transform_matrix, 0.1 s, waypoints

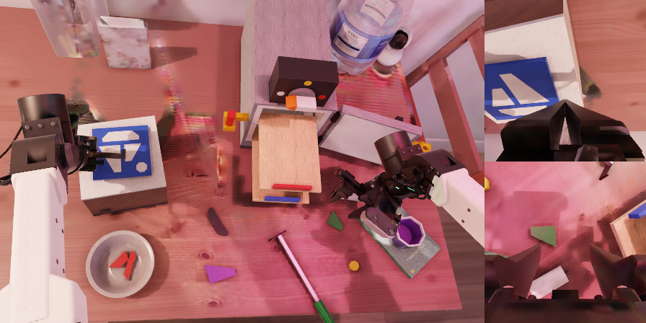R 369 -150 69, -2 35 -94, 54 79 29, 55. L 462 374 147, 45 -1 -89, 5 100 1, 0. Camera 147 201 847, 38 -16 -91, -6 -99 15
right matrix: -0.844 0.536 -0.017 0.369 0.496 0.793 0.353 -0.150 0.203 0.289 -0.935 0.069; gripper: 0.055
left matrix: -0.890 0.048 0.453 0.462 0.049 0.999 -0.010 0.374 -0.453 0.014 -0.892 0.147; gripper: 0.000

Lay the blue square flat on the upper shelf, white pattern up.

right matrix: -0.831 0.547 -0.099 0.359 0.505 0.817 0.278 -0.153 0.233 0.181 -0.956 0.062; gripper: 0.056
left matrix: -0.885 0.052 0.463 0.463 0.048 0.999 -0.021 0.373 -0.464 0.003 -0.886 0.150
